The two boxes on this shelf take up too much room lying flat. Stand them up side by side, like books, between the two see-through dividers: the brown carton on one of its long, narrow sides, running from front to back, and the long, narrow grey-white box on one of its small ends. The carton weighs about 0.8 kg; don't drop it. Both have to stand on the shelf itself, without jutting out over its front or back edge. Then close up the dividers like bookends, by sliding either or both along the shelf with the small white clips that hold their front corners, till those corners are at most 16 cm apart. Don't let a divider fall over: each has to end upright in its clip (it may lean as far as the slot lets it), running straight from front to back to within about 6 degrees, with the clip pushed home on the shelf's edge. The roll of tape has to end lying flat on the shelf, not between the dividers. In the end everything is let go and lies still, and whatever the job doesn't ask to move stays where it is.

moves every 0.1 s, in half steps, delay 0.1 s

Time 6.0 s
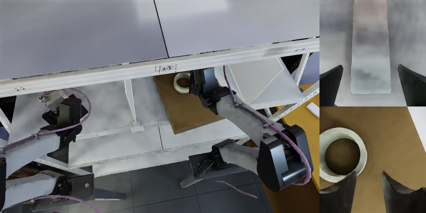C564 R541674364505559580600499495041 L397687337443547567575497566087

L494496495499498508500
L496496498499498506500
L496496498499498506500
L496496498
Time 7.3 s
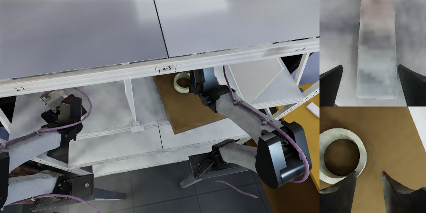C564 R542675366505562579600499494041 L394688337438546564573502569087

R498526540478504502500 L488528545494504483500
R499536532478502504500 L492532539496504483500
R502532518482502502500 L497516532499504486500
R507524515486504503500 L497510530501504488500
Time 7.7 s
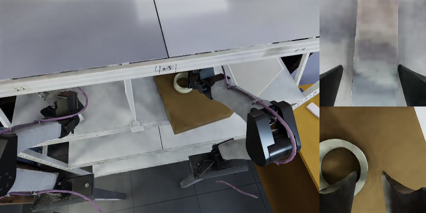C564 R541679371505569572600498494041 L391694341440553560572502569087

R507526513484504502500 L497506530503502490500
R507522511488504501460 L500504524503502492460
R505516507490504501460 L502498520505502492460
R508514501492504497481 L503496514505504494460
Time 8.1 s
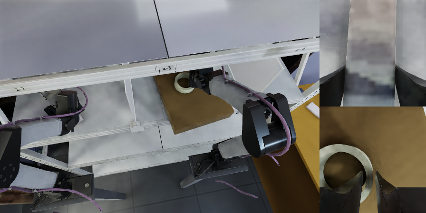C564 R540680373503573569600500495017 L391697343442556559573502569067

R506514501494502495487 L507498511503504494460
R502514498494502495487 L510502505503504494460
R500514498494502495487 L512506501501506494460
R498512498494500495490 L510508497500506496490
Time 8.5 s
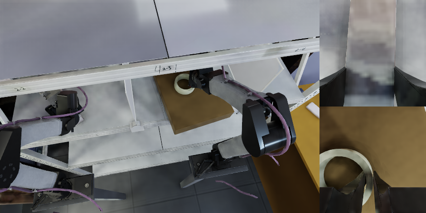C564 R540681373503573568600500495013 L391697343443556560573502568063

R496514498494500497490 L513512495498506496490
R496514498492500497490 L513512495498506496490
R496514498492500497490 L513510495498506496490
R496514498494500497490 L511510495498504496490
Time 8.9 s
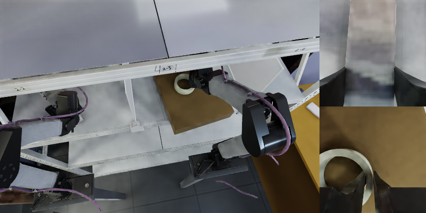C564 R539681373503573569600500495013 L391697343443556560574502568063

R496512498494500497490 L511510495499504494490
R496514498492500499490 L511510495499504494490
R496514498492500499490 L511510495499504494490
R498512498494500499490 L511510495498504496490
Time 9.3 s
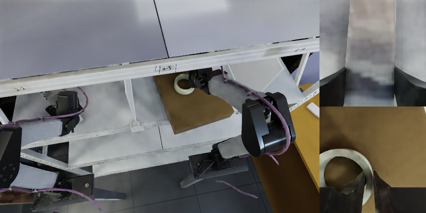C564 R539681373504573568600499495013 L391697343443556560574502568063

R498510498 L509508495498504496490
R498510498 L508508497
R498510498 L506508497
R500510498 L506506497
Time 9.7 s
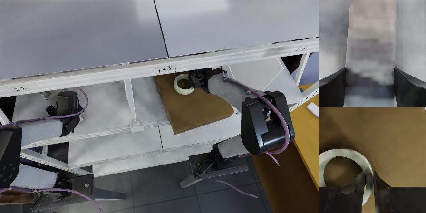C564 R539681373504574567600498495013 L391697343443556561574502567063

R500508498 L506506497
R500508498 L506506497
R500508498 L506506499
R500508498 L504506498
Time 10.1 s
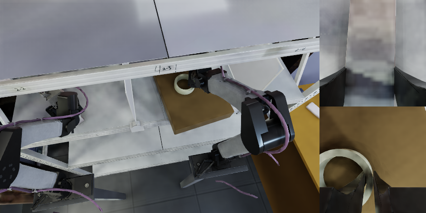C564 R539681373504574567600498495013 L392697343444556561574501567063

R500508498 L504506498
R498508498 L504506498
R500508498 L504504498
R500508498 L504504498
R500508498 L504504498
R500508498 L504504498
R500508498 L504504500
R500508498 L504504500
R500508498 L504504498
R500508498 L502504498
R500508498 L504504498
R524508480502502504490 L521492492498506498490
R548506462507506507490 L538480486500510496490
R559508450509506509490 L546472484503512494490
R568504438511506507490 L552462485504514496490
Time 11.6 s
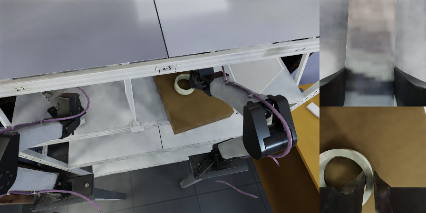C564 R541680371502571570600503495013 L396697340448559562578501563063

R566500438515504508490 L555450487506516499490
R566494438520500506490 L561438490510516499490
R550496457514498503490 L536438506516506502490
R550490463512498501490 L531428511520502502490
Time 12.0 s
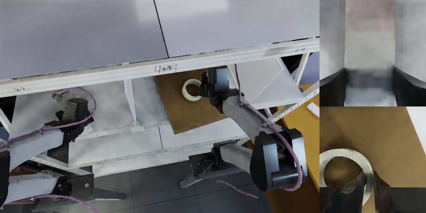C564 R550680362499565576599511492014 L409696333462567564587502550062

R556482465512500499490 L531420509522502504490
R566474458516500500490 L545406508526506503490
R551472471516498500490 L534406523530500501490
R547460474516496498490 L536404522530498499490
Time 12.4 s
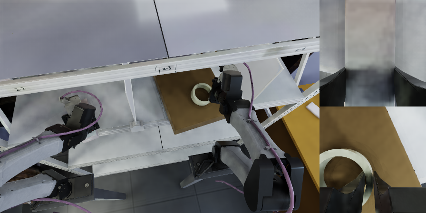C564 R559678356501562578599512489014 L418694325471570565592502539062

R551454473513496495490 L541402516530500497490
R563442472515498491490 L551400509531504495490
R548438487519496492490 L538402524535498495490
R544438484519494490490 L536408518533498493490
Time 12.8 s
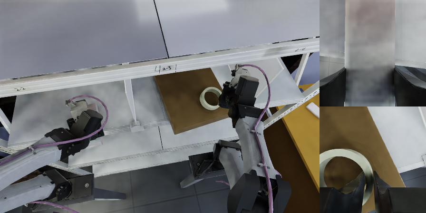C564 R568676350503563578598512486014 L426691318480573565596501528062

R549444475517496490490 L536412506531500495490
R560450464515498487490 L543412494529502493490
R544452478515496485490 L537412514533496491490
R542454478516494483490 L541412514533496489490
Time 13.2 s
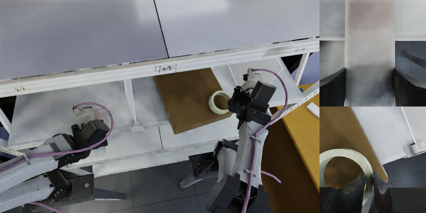C564 R576674343506563577598512482014 L432690310487576564598502518062

R547462472514496483490 L544412504531500489490
R560466464512500481490 L553414493529506487490
R545464476514494481490 L545416512532500485490
R550466481512492481490 L551418513530500485490
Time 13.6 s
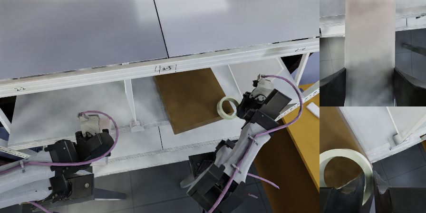C564 R584674337511564576597510478014 L438687300495578563600501507062

R560472480510494483490 L558420504527502487490
R573478473506496482490 L571422495523508486490
R554480483506494484490 L559430512525500486490
R557476488506492482490 L565430512524500484490
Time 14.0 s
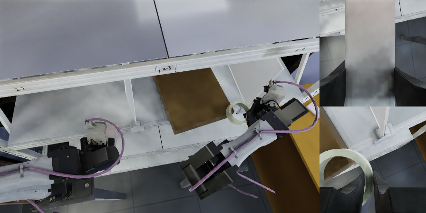C564 R594675330515565575596507474014 L446685291503580560600501495062

R567476489506492482490 L574428505522504484490
R586474484506494480490 L589424495520508482490
R565478490506494482490 L576428507520504480490
R569480497504492482490 L581432512518502480490
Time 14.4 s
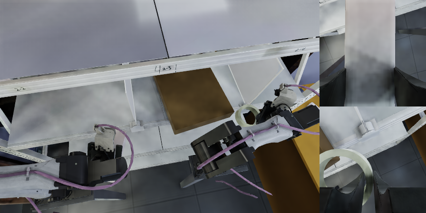C564 R603677327515567573596507474014 L454682285508581558599500487062

R580478502504492480490 L591430513518504482490
R597484499504494482490 L606428506516508481490
R573484497504496482490 L585434514518504482490
R567484515504492484490 L580432544520498482490
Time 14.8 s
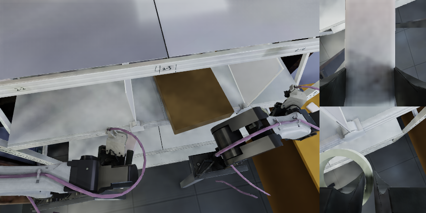C564 R614679326515569571597505475014 L464679280513583555598498480062

R569486533504490484490 L583432572522494482490
R580490544501488486490 L596426590524492482490
R557490534501490488490 L574430586525494486490
R557490538501494488490 L565432595527494489490
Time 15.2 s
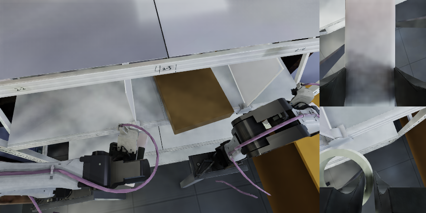C564 R623681330512570571598504479014 L474677283515583553598495479062

R562490548501496488490 L564430607529494489490
R570494561501496490490 L568426623531492487490
R552492543501500492490 L552430604531494489490
R544492546501502494490 L544432609533492491490
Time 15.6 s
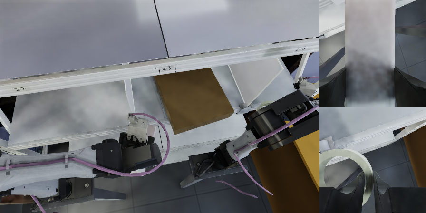C564 R631684338510571570599502484014 L481675291516582555598494480062

R543494558503502494490 L545432619535488493490
R549498573503500494490 L549428635537486494490
R537494552 L537430616535486493490
R531494553503504494490 L535432618539484496490
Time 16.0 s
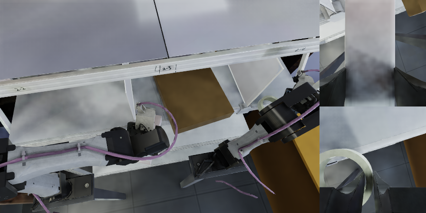C564 R635688347508573568599502487014 L487674301516581557598495480062

R532496563503502494490 L540432625541480496490
R532502580 L546432641544476498490
R527498557 L530434622542478498490
R523498551502504496490 L532434622542478498490
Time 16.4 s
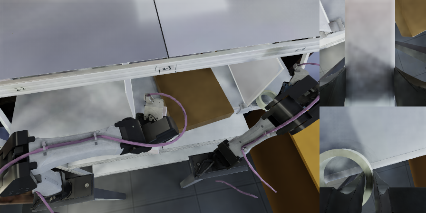C564 R637692358506574567599502489014 L493674311512578561599497483062

R523496556503504494490 L538436626542478498490
R523502571503502494490 L547438639543476496490
R517498552502502496490 L528440619540478498490
R518494538505504494490 L525440619538478498490
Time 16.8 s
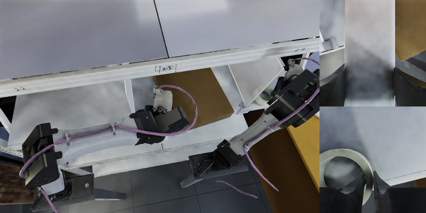C564 R637696367505575566599502490014 L501676320509575566599499487062

R519494532505504494490 L530438624539478496490
R517500534502504496490 L537442638539478496490
R514502525 L521444619536480498490
R511502513 L516446620536480500490
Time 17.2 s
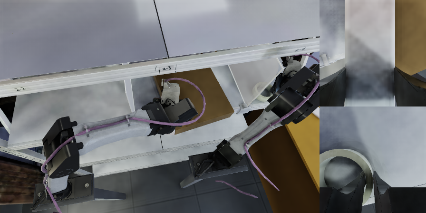C564 R638696372506575566599501490014 L507677329508573568599499490062

R510502503 L520446625538480498490
R508502501 L527448639538480498490
R508502501 L508448619536480500490
R508502501 L509448609534482499490
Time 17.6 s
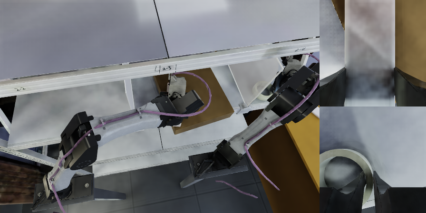C564 R638696373507574567599501489014 L514680340506570571600499492062

R508502501 L514450602534484497490
R506502499 L518456602534484497490
R504502498 L513458596532484499490
R504502498 L502454585528484499490
